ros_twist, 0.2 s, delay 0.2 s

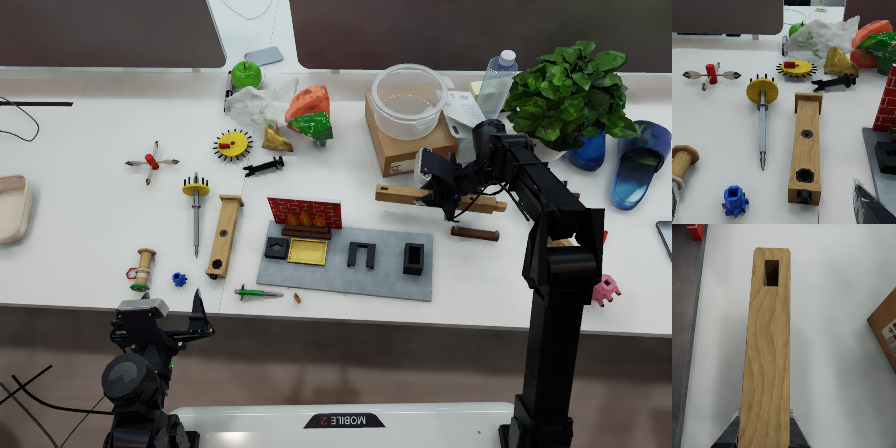R 480 -173 60, 12 70 -71, 98 -19 -1, 20. L 242 302 139, 98 1 -18, 2 -100 3, 88. Camera -20 -14 863, 48 3 -88, -2 -100 -4

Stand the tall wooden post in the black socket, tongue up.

right_twist: {linear: {x: -0.040, y: 0.003, z: 0.066}, angular: {x: -0.39, y: -0.35, z: 0.32}}
right_gripper: {position: 0.000}
left_twist: {linear: {x: 0.000, y: 0.000, z: 0.000}, angular: {x: 0.00, y: 0.00, z: 0.00}}
left_gripper: {position: 0.088}
